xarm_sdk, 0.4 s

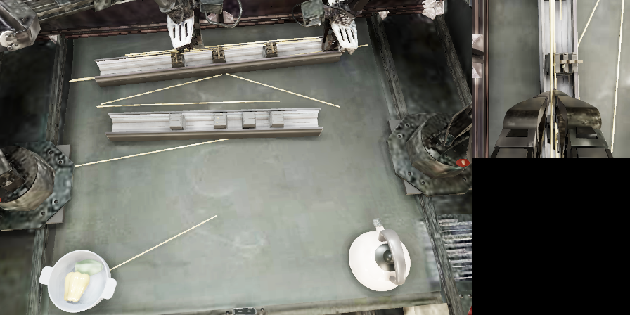R 307 -265 32, -3 27 -96, -100 -4 2, 1. L 310 56 76, 0 -39 -92, -100 -2 1, 2. Camera -283 11 831, 36 -2 -93, -8 -100 0
right.set_servo_cartesian([307.1, -264.8, 31.8, 179.0, 15.8, -87.9])
right.set_gripper_position(19)
left.set_servo_cartesian([309.8, 55.7, 76.4, 179.3, -22.7, -88.8])
left.set_gripper_position(33)

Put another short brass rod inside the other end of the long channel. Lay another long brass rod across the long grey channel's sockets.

right.set_servo_cartesian([308.3, -263.8, 36.0, 179.6, 16.1, -87.7])
right.set_gripper_position(0)
left.set_servo_cartesian([313.9, 53.9, 82.1, 179.7, -23.5, -88.5])
left.set_gripper_position(0)
